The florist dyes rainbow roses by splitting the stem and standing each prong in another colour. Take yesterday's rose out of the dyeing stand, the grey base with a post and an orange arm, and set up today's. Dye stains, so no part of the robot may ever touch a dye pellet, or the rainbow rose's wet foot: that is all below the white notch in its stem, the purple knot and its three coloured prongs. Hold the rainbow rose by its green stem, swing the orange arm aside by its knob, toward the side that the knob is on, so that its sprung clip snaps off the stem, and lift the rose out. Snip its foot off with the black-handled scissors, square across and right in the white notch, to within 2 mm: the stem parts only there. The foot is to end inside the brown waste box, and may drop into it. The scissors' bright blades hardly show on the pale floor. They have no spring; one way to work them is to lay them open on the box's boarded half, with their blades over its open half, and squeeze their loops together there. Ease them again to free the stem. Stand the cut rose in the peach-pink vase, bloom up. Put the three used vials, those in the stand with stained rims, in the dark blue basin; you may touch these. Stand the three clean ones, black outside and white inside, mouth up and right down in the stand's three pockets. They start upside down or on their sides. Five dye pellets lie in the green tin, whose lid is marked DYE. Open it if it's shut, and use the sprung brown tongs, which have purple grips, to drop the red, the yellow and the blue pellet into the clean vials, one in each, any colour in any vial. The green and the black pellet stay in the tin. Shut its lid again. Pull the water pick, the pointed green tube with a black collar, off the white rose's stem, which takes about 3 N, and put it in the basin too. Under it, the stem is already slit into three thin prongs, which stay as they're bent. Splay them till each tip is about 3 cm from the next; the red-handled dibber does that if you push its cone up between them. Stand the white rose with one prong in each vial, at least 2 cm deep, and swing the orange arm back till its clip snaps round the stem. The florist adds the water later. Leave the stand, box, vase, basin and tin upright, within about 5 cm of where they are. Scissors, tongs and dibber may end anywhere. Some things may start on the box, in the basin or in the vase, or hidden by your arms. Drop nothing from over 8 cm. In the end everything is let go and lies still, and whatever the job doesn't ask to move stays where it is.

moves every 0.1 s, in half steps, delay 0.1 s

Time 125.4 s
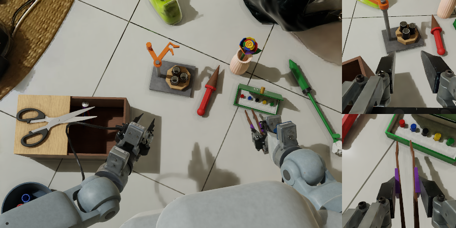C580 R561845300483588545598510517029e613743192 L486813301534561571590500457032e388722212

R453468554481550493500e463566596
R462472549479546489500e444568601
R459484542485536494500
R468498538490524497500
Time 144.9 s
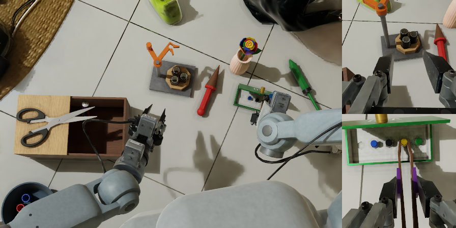C580 R569849308508595529596500472024e629716283 L493818308529558576594499465036e396734215

R500500500500500500494 L496500489
R500500500500500500494 L498500490
R501484496500500500504 L498500490
R499468494 L498500488
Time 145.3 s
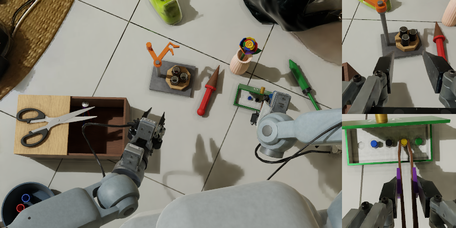C580 R569848307508595529596500472024e630716283 L492818305529558576594499465036e395733214

R486458488 L496500487
R470454483 L496500489
R438452497502500502500 L498500490
R412450517502502502500 L498498490
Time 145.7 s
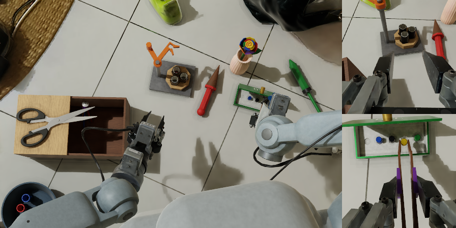C580 R566841305509595529596499471024e629714284 L492818303529558576594499465036e395732213

R379450534501502504500 L497500491
R368452541501504504500
R361466548
R365478550502504500500
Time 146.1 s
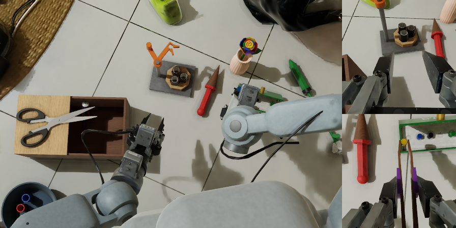C580 R539832311508596528595501469024e613720294 L492817302529558576594499465036e394732212

R367488550
R365494552502504500500e382534533
R377498552502506500500
R386502545502506500500
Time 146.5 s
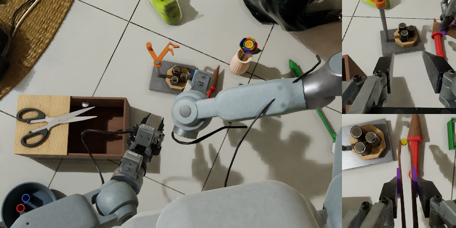C580 R515830318509595528595501467024e592726302 L491817302529558576594499465036e394732212

R416508536 L503506509
R441510527 L505512517
R475522516e463498504 L510518526
R489530506e477500503 L509522532
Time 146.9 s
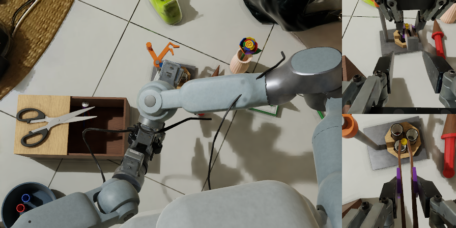C580 R498832324509595528594501466024e576729303 L493820304529558576594499465036e396734214

R503520509 L508518529
R501506504 L505514523
L502508512
L501502506
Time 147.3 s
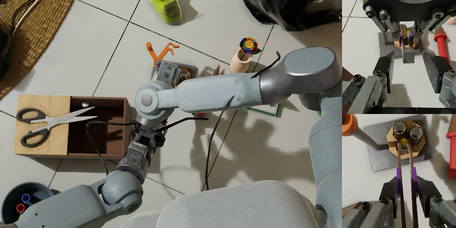C580 R498835325510595529594501465024e574729304 L494822308529558576594499465036e398737216

L499500504
L501498504
L501498504
L501498504
L501498504
L501498504
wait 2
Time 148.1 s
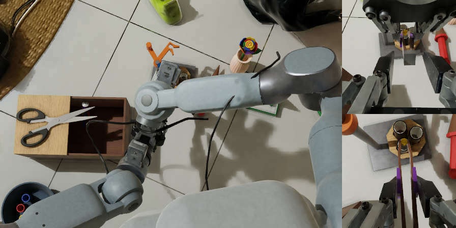C580 R498835325510595529594501465024e574729304 L494823308528558576594499465036e398737216

hold
L498502500500500500464
L498504498500500500464
L498502500500500500476
L498502500502500500487
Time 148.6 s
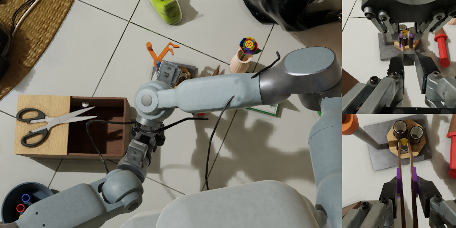C580 R498835325510595529594501465024e574729304 L494823308529558576594499465014e398737216

L498502500502500500487
L498502500500500502487
hold
hold
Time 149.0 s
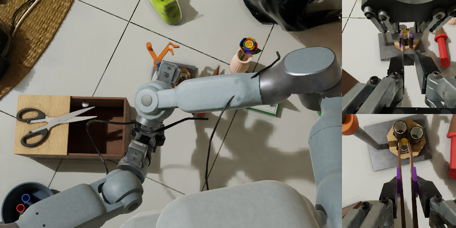C580 R498835325510595529594501465024e574729304 L494823308529558576594500465014e398737216

hold
hold
R500500500500502500514
hold
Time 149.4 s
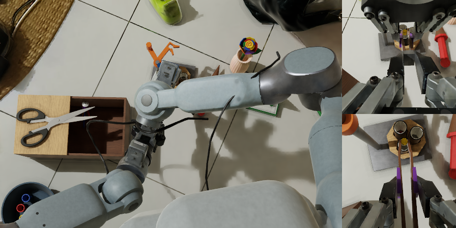C580 R498835325510595529594501465026e574729304 L494823308529558576594500465014e398737216

hold
R500500502500500500492
R500500502500500500490
R502500500500500500493
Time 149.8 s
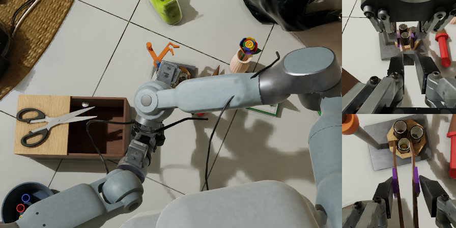C580 R498835325510595529594501465032e574729304 L494823308528559576594500465014e398737216

hold
hold
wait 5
L498500500500500500523
L498500500500500500523
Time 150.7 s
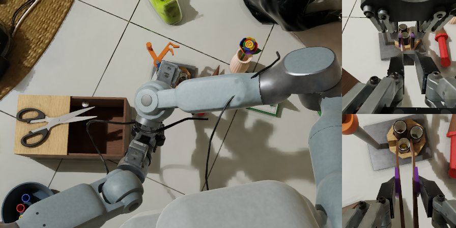C580 R498835325510595529594501465029e574729304 L494823308528559576594500465015e398737216

L500500500500500500519
L502500500500500498506
hold
hold
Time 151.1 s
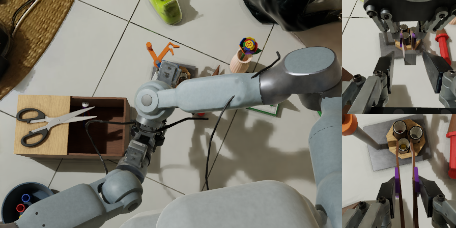C580 R498835325510595529594501465029e574729304 L494823309528558576594500465036e398736216

hold
L496488483
L491476466
L491472464
L497476467
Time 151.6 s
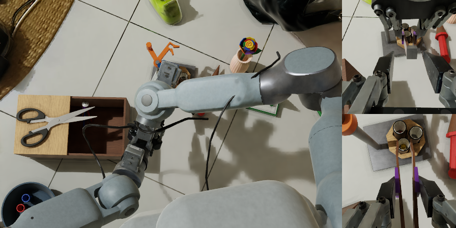C580 R498835325510595529594501465029e574729304 L492820305528558576594500465036e396734214

R502484500 L499486482
R504466499 L503494490
R528470492 L502498498
R549484481
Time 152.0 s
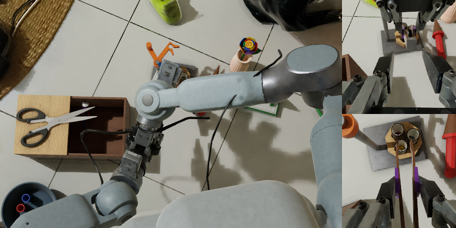C580 R500831324510595529594501465029e578727304 L491818302529558576594499465036e394732212

R586496467498496500500e579474502
R602498457e594470496
R616500453500496500500
R615502449500494502500
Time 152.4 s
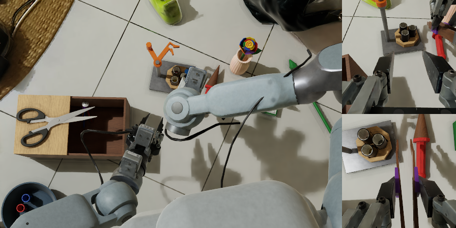C580 R518830319510595529594501466029e592723304 L491818302529558576594499465036e394732212

R619510451498494502500
R620516456
R614528471498496500500
R604538481498494500500
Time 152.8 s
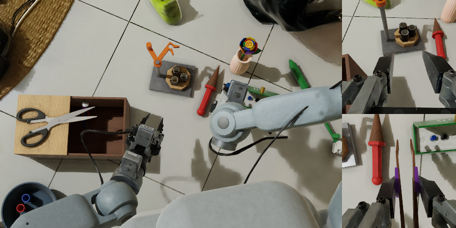C580 R542833311508595530595502469029e613718296 L491818302529558576594499465036e394732212

R580542494e555496456
R561544501e536506465
R531542509
R516540515
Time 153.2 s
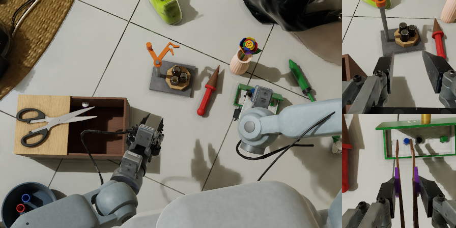C580 R557843310507595529596501471029e623717289 L491818302529558576594499465036e394732212

R503524509
R504508503
hold
hold
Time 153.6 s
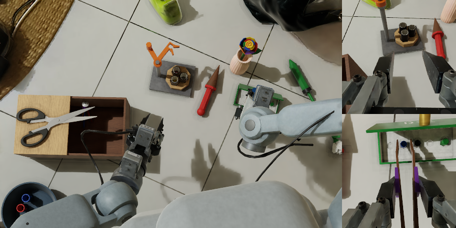C580 R558845311508595529596501471029e623718289 L491818302529558576594499465036e394732212

hold
R500508502500498500500
R500516502
R500520500
R500520498
R500512498
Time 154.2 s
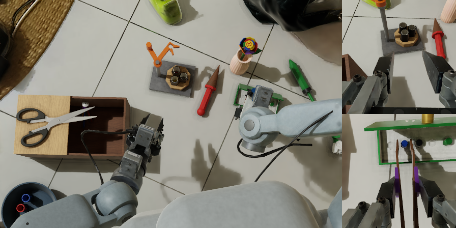C580 R557848312507595529596501472029e622719289 L491818302529558576594499465036e394732212

R500504500
hold
hold
R500500500500500500490 L506500501
R500500500500500500490 L512500504
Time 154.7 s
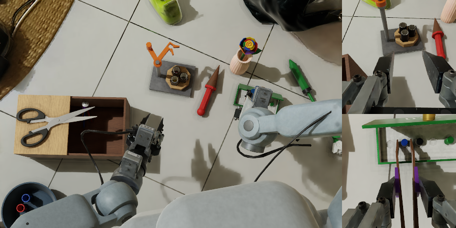C580 R557849312507595529596501472026e621720289 L491818302528558576594500465036e395732212

R500500500500500500492 L517500505
R500500500500500500494 L516500504
R500500500500500500494 L513500506
R500500500500500500494 L513500506
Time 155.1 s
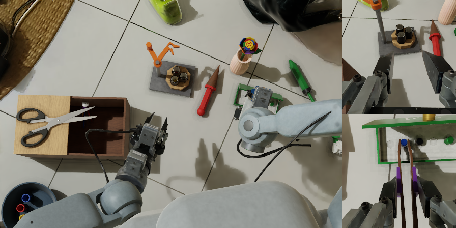C580 R557849312507595529596501472024e622720289 L495817302529558576594499465036e396734213

R501484496500500500504 L513500506
R499468494 L513502506
R486458486 L513502506
R473454480 L513502506
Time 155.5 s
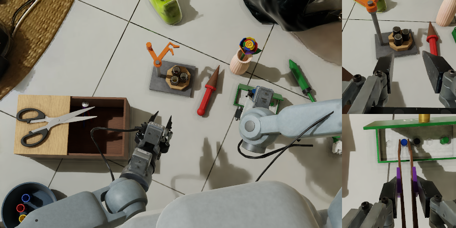C580 R557845311508595529596501472024e622719289 L497817303529558576594499465036e397736214

R441448489500502502500 L507502505
R414444505
R383446527499502504500
R377452536500504502500
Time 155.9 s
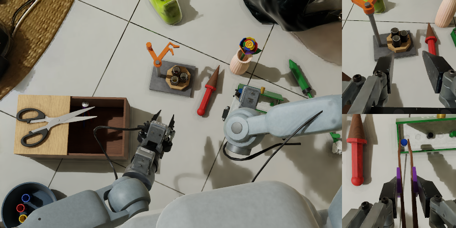C580 R545836309508596528596500470024e616719293 L499817304529558576594499465036e398737215

R372468555502506500500e403532540
R375484562502506500500e396530535
R387496562502506502500
R400500562502506500500
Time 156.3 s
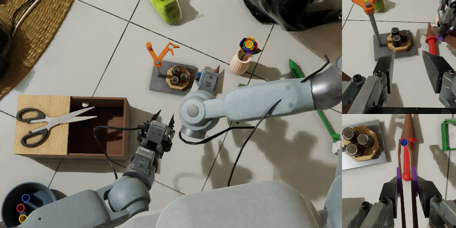C580 R519830318508596528595501468024e597725301 L498818304529558576594499465036e399737215

R430506550 L503506507
R450510537 L506512515
R481522519 L509518524
R491528507e477502503 L507520531
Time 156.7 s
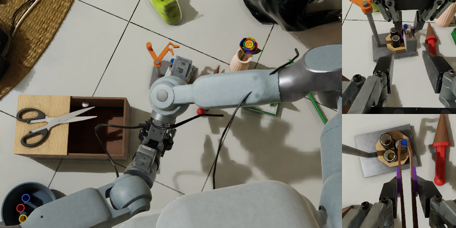C580 R505832327509595529594501466024e583727304 L500819306529558576594499465036e400739216

R502522498e487496504 L506518527
R501506504 L503514521
R501498504 L500508510
L499502506
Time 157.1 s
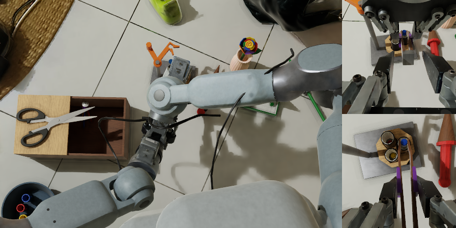C580 R505835327509595529594501466024e580727304 L501823310529558576594499465036e402741218

hold
hold
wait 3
L500502498500500502464
L498504498500500502464
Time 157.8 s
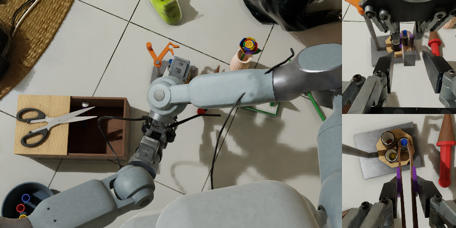C580 R505835327509595529594501466024e580727304 L501823311529558576594500465030e403742218

L498502498500500500476
L498502498500500500487
L498502498500498500487
L498502498500498500487
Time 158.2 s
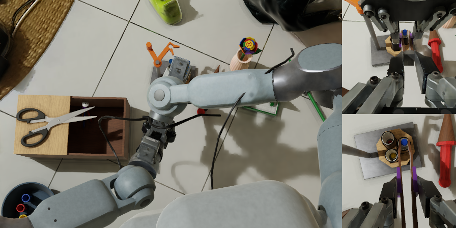C580 R505835327509595529594501466024e580727304 L501823311528559576594500465014e403742218

hold
hold
hold
R500500502500502500514
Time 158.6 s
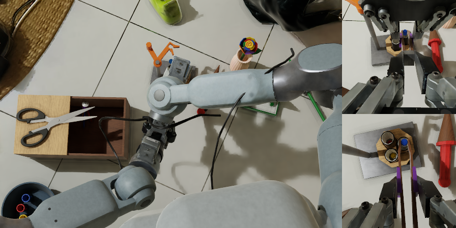C580 R505835327509595528594501466024e580727304 L501823311528558576594500466014e403742218

hold
hold
R500500500500500500492
R498500500500500500490
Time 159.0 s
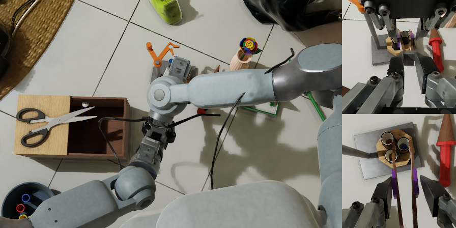C580 R505835327509595528594501465036e580727304 L501823310528559576594500466014e403742218

R498500500500500500493
hold
hold
hold
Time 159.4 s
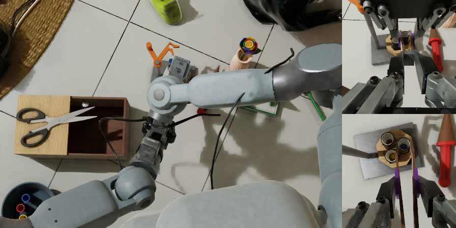C580 R505835327510595528594501465029e580727305 L501823310528559576594500466014e403742218

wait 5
L500498502500502500523
L500498500500502500523
L500500500500500500519
L502500498500500500506
hold
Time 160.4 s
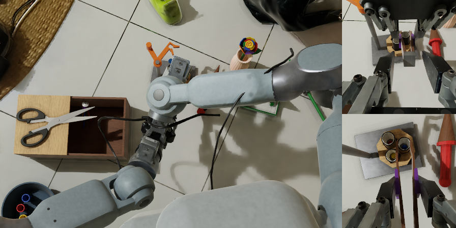C580 R505835327509595528594501465029e580727305 L501823311528558576594500465035e402741218

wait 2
L496488483
L491476466
L490476462
L493478469
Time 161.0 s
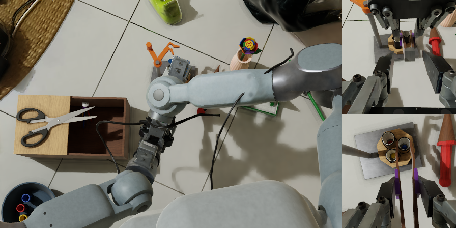C580 R505835327509595528594501465029e580727305 L499820307528558576594500465036e401740216

R506484499500498500500 L496486483
R510466500502494500500 L501494492
R526470502508482503500
R541482498513472506500
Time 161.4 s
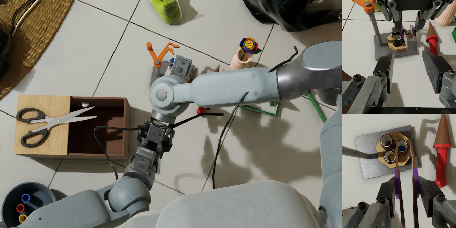C580 R506831327508595530595502468029e584724305 L498818304528558576594500465036e399737215

R569496488517460507500e594458496
R577496485521450509500e609448486
R590500477521448507500
R591504471521448507500
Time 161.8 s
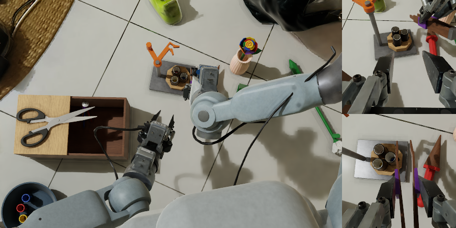C580 R519829328490589544599511499029e603716303 L498818304528558576594500465036e399737215

R593512460521448507500
R599520450521448507500
R605532433521450507500
R610538426521450507500
